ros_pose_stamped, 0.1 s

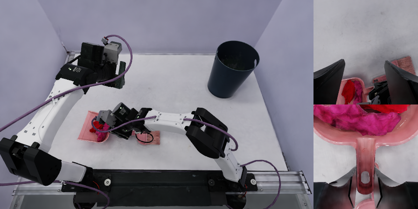R 212 183 36, 9 64 -76, 99 -16 -2, 24. L 364 182 248, 67 -26 -69, -34 -94 3, 68. Camera -110 11 845, 51 0 -86, 0 -100 0
right_pose: {position: {x: 0.2118, y: 0.1827, z: 0.0362}, orientation: {x: -0.717, y: -0.607, z: -0.255, w: 0.230}}
right_gripper: {position: 0.0242}
left_pose: {position: {x: 0.3639, y: 0.1819, z: 0.2480}, orientation: {x: 0.908, y: -0.151, z: 0.384, w: 0.079}}
left_gripper: {position: 0.0682}

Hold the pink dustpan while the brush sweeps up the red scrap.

right_pose: {position: {x: 0.2149, y: 0.2131, z: 0.0386}, orientation: {x: -0.725, y: -0.599, z: -0.259, w: 0.221}}
right_gripper: {position: 0.0000}
left_pose: {position: {x: 0.3809, y: 0.1900, z: 0.2620}, orientation: {x: 0.908, y: -0.106, z: 0.401, w: 0.048}}
left_gripper: {position: 0.0688}
